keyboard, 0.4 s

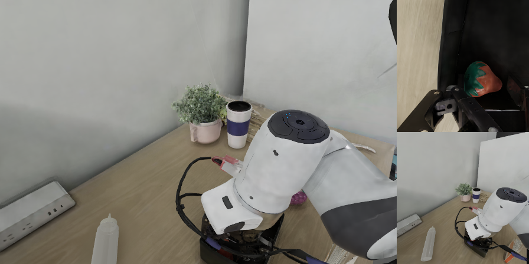R 42 475 268, -22 97 10, 89 25 -38, 60. Camera 507, -2 53 84, 100 3 0

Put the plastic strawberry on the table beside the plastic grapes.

> x1
